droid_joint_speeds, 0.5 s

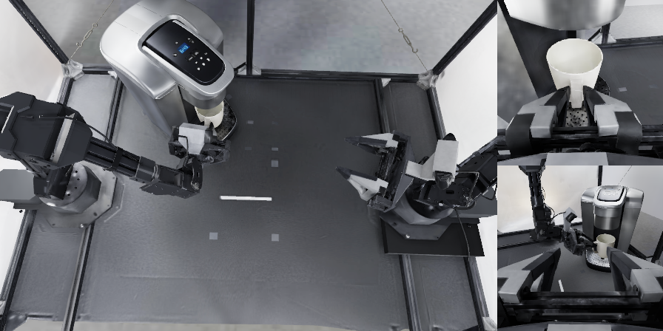R joints 39 -51 67 -100 61 108, 17 -193 317, 34 94 0, 94 -34 1, 58. L joints -5 18 34 -102 -74 41, 173 112 121, 93 -8 -36, -9 -100 -1, 16. Camera -216 -1 866, 35 0 -94, 3 -100 2

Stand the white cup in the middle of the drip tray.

[0.00, 0.00, 0.00, 0.00, 0.00, 0.00, 0.00, -0.01, 0.00, 0.01, -0.01, 0.00, 0.00, 1.00]
